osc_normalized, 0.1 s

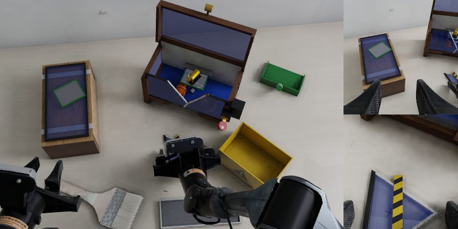R 360 -37 15, 77 8 -64, 7 -100 -4, 95. L 258 227 282, 86 -24 -46, -28 -96 -2, 38. Camera 4 33 950, 44 -6 -89, -13 -99 0

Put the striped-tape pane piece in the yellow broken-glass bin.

[-0.001, 0.000, -0.009, 0.000, 0.000, 0.000, -0.90, 0.000, 0.000, 0.000, 0.000, 0.000, 0.000, 0.24]
